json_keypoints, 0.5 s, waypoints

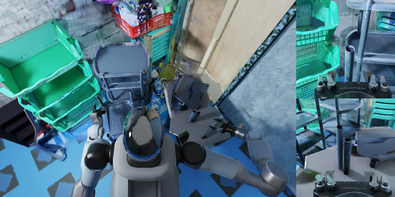R 296 -491 166, 54 61 -58, 75 -66 1, 69. L 441 356 179, 89 14 -44, 17 -99 2, 63. Camera -142 -14 1370, 47 0 -88, 1 -100 0
{"right": {"points": [230.8, -563.7, 235.2, 262.5, -461.2, 165.2, 329.4, -520.3, 166.0]}, "left": {"points": [334.5, 339.2, 231.6, 447.7, 315.3, 179.3, 433.7, 397.3, 177.7]}}

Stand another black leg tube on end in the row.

{"right": {"points": [231.2, -564.3, 234.9, 261.9, -461.2, 165.1, 330.0, -520.3, 166.0]}, "left": {"points": [361.2, 346.0, 204.5, 473.2, 324.8, 152.7, 463.3, 395.9, 151.9]}}
